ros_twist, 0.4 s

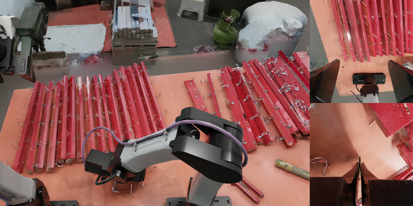R 139 -63 24, 48 -5 -88, 86 -14 48, 3. L 278 274 320, 48 -2 -88, -3 -100 1, 87. Camera -182 -95 764, 63 -2 -78, -3 -100 0

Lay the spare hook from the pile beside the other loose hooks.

right_twist: {linear: {x: 0.001, y: -0.001, z: 0.001}, angular: {x: 0.01, y: -0.01, z: 0.00}}
right_gripper: {position: 0.000}
left_twist: {linear: {x: 0.000, y: 0.000, z: 0.000}, angular: {x: 0.00, y: 0.00, z: 0.00}}
left_gripper: {position: 0.087}
